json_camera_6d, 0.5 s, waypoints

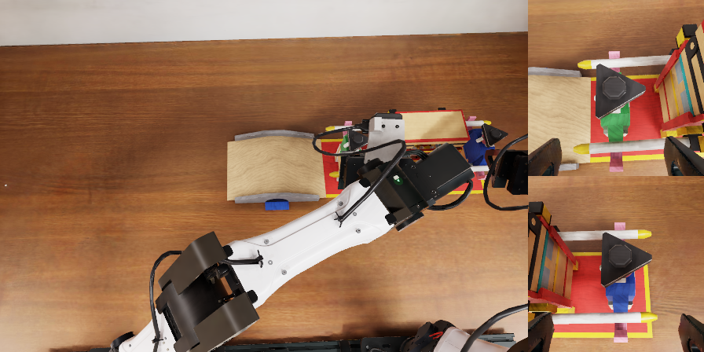R 448 -36 677, -3 -40 91, 100 -2 3, 78. L 180 -32 671, -1 -39 92, 100 1 1, 64. Camera 793, 0 -36 -93
{"right": {"position": [0.448, -0.036, 0.677], "rotation": [-0.004, -0.914, -0.405, 0.999, -0.016, 0.028], "gripper": 0.078}, "left": {"position": [0.180, -0.032, 0.671], "rotation": [0.012, -0.921, -0.389, 1.000, 0.009, 0.010], "gripper": 0.064}}

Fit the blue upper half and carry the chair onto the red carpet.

{"right": {"position": [0.381, 0.027, 0.617], "rotation": [0.187, -0.921, -0.342, 0.973, 0.223, -0.067], "gripper": 0.078}, "left": {"position": [0.063, -0.045, 0.607], "rotation": [0.078, -0.946, -0.315, 0.996, 0.089, -0.021], "gripper": 0.065}}
